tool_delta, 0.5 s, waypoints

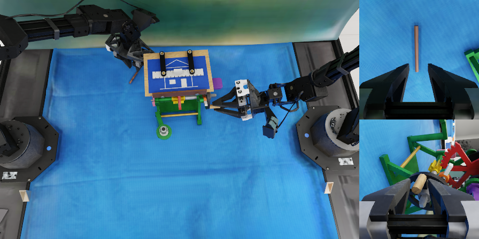R 117 683 304, -95 29 -8, -30 -95 13, 24. L -149 713 467, 0 100 0, 89 0 -46, 26. Camera 771, 0 93 36, 100 0 0

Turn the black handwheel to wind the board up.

R500500500500500500493 L501500500500500500499
